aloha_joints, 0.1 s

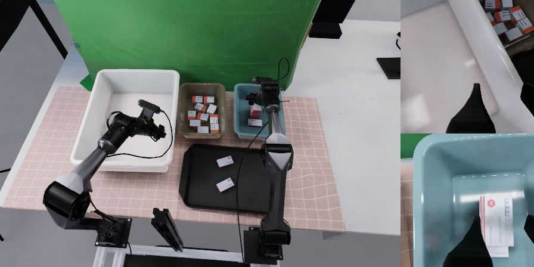R joints 1 139 -137 -1 65 5, 589 -282 105, 43 -1 -90, -5 -100 -1, 57. L joints -23 83 -72 -1 52 1, 346 154 214, 47 -21 -86, -39 -92 1, 54. Camera -142 -46 1029, 51 3 -86, 6 -100 1
[-0.406, 1.452, -1.255, -0.013, 0.901, 0.017, 0.55, 0.020, 2.431, -2.386, -0.012, 1.133, 0.090, 0.58]

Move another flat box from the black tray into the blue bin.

[-0.406, 1.452, -1.255, -0.013, 0.901, 0.017, 0.55, 0.069, 2.325, -2.292, -0.015, 1.183, 0.098, 0.76]
